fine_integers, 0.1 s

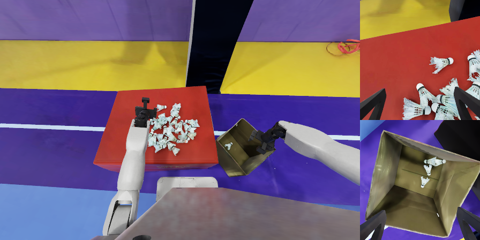R 373 -437 159, -10 8 -99, 60 80 0, 90. L 608 286 215, 80 7 -60, -3 -99 -16, 89. Base. Camera 161 59 937, 45 0 -90, 0 -100 0
37277,-43730,15920,-9526,-28670,-658,8950,60827,28596,21520,-26984,1488,-13394,8917,0,0,0

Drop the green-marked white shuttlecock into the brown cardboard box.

37107,-43563,16004,-9495,-28653,-679,9000,60846,28597,21539,-26980,1487,-13405,8994,-14,-20,0
